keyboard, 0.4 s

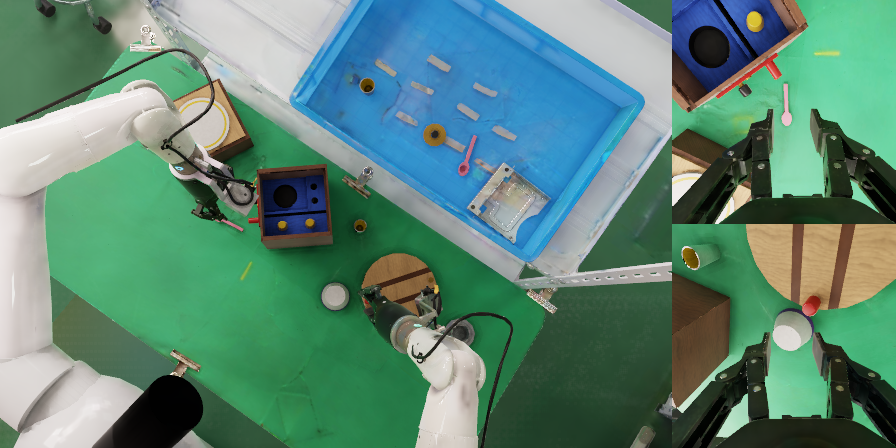R 65 1423 65, -28 91 30, 30 38 -88, 40. L -228 1351 254, 13 98 -17, -49 -9 -87, 34. Camera 1539, 0 99 16, 100 0 0

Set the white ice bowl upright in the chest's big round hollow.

R> a4 r31 s7 i2 e5 j7 z9 L> d17 s45 k4 e4 l1 z27
